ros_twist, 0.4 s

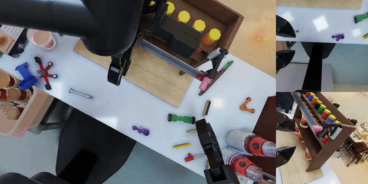R 363 -268 366, 72 47 -50, -1 -72 -69, 32. L 371 -1 382, -45 -9 -89, -89 0 45, 28. Camera 303 -47 840, 12 -4 -99, 47 -88 9

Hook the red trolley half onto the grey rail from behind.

right_twist: {linear: {x: -0.013, y: -0.003, z: -0.009}, angular: {x: 0.00, y: 0.00, z: 0.00}}
right_gripper: {position: 0.032}
left_twist: {linear: {x: -0.020, y: -0.005, z: -0.004}, angular: {x: -0.02, y: 0.05, z: 0.02}}
left_gripper: {position: 0.028}
